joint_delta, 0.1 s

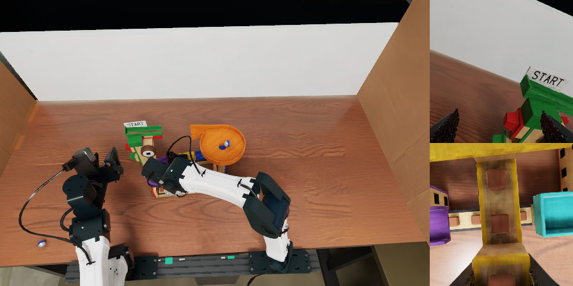R joints 62 105 87 -60 23 56, 246 60 139, 43 -4 -90, 8 -99 9, 31. L joints 15 32 28 -2 15 -20, 282 288 284, 99 3 -12, 7 -94 34, 64. Camera -150 -30 964, 56 -2 -83, -4 -100 0

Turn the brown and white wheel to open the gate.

R500500500500500500469 L500500500500500500501
